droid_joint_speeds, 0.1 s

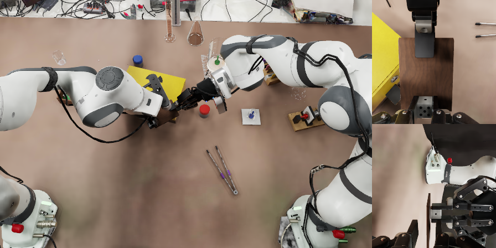R joints 29 19 8 -123 86 110 124, 326 4 239, -42 86 -27, -18 22 96, 26. L joints -35 -7 -24 -142 0 153 5, 291 74 234, 19 -24 -95, -89 -44 -7, 20. Camera -198 -30 1184, 44 -1 -90, 2 -100 2

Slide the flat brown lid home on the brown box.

[-0.15, -0.13, -0.12, -0.08, -0.18, -0.19, 0.04, 0.70, 0.00, 0.00, 0.00, 0.00, 0.00, 0.00, 0.00, 1.00]
